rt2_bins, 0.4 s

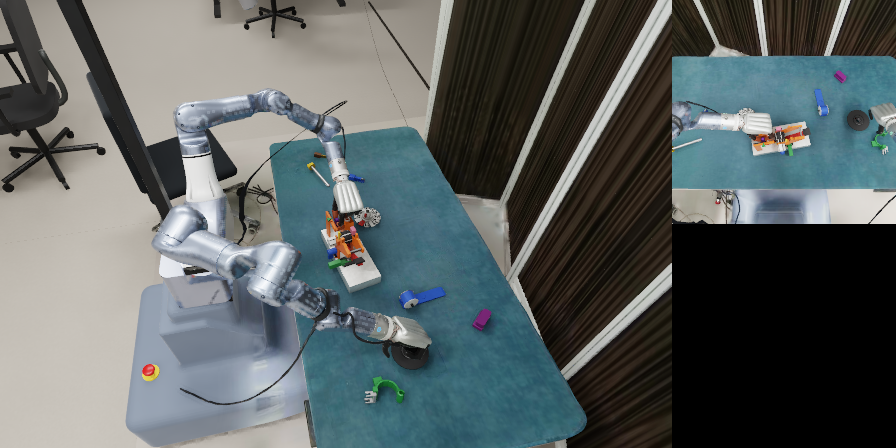R 471 -405 111, -22 15 -96, 97 12 -20, 59, tips -25 88 118, -39 137 135, -34 77 77, -48 82 64, -65 80 58. L 394 68 129, -39 -7 -92, 17 -99 0, 13, tips -6 102 109, 12 112 144, 13 82 71, 32 78 72, 49 80 66. Camera 225 -829 1142, 12 65 -75, 98 -19 -1

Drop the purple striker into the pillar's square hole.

0 128 128 128 128 128 128 102 128 128 128 128 128 128 128 128 128 128 128 128 128 128 128 128 128 128 128 128 128 196 128 127 130 128 129 129 128 128 128 128 128 128 128 128 128
